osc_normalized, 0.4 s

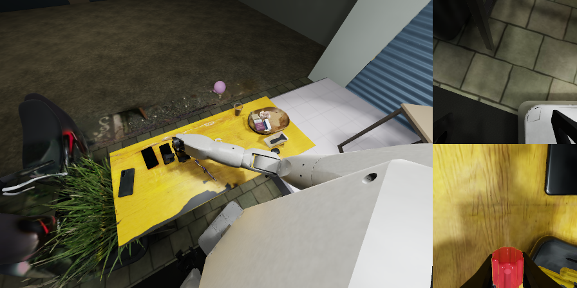R 565 -87 58, 6 13 -99, 95 -33 2, 25. L 190 305 -375, 58 1 -82, 0 -100 -1, 89. Base. Head -45 60. Camera 186 0 825, 35 -36 -86, -71 -70 1

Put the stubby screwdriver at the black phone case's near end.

[-0.008, -0.005, -0.018, 0.003, 0.005, 0.001, 0.69, 0.000, 0.000, 0.000, 0.000, 0.000, 0.000, -0.99, 0.000, 0.000, 0.000, 0.000, 0.000]
